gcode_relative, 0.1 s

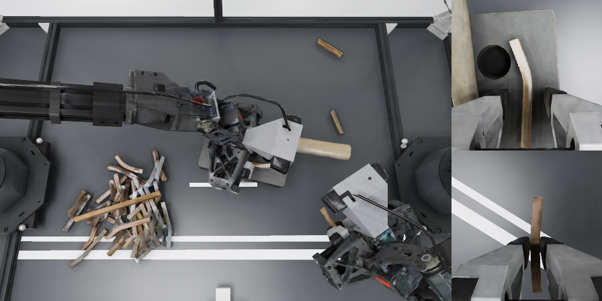R -98 -193 147, 29 18 -94, 54 -84 1, 8. L 27 -56 104, -10 -35 -93, -95 30 -1, 29. Camera -131 -13 704, 29 1 -96, 0 -100 -1

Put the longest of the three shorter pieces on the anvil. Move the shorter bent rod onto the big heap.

T1 G91 G1 X0.0 Y0.0 Z0.0 A0.0 B0.0 C0.0 S0.0
T2 G91 G1 X-0.2 Y0.6 Z-0.1 A0.0 B0.0 C0.0 S0.0
